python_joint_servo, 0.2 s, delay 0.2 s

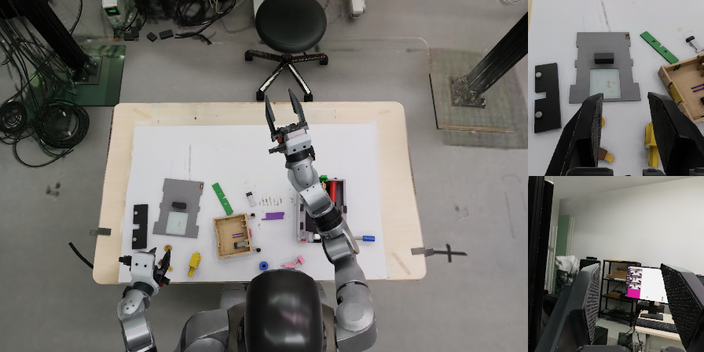R joints -65 -9 15 11 17 5 -13, 439 1 466, 80 30 52, 30 -95 9, 42. L joints 40 33 47 -37 -39 38 -36, 171 287 173, 81 -16 -56, -16 -99 5, 32. Camera 65 38 1115, 31 -1 -95, -1 -100 1
right.servo_j([-1.129, -0.163, 0.256, 0.197, 0.294, 0.081, -0.229])
right.gripper.move(0.042)
left.servo_j([0.706, 0.570, 0.814, -0.650, -0.689, 0.671, -0.635])
left.gripper.move(0.032)

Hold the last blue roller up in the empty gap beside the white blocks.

right.servo_j([-1.161, -0.160, 0.265, 0.218, 0.285, 0.060, -0.207])
right.gripper.move(0.043)
left.servo_j([0.711, 0.570, 0.814, -0.651, -0.689, 0.671, -0.635])
left.gripper.move(0.031)
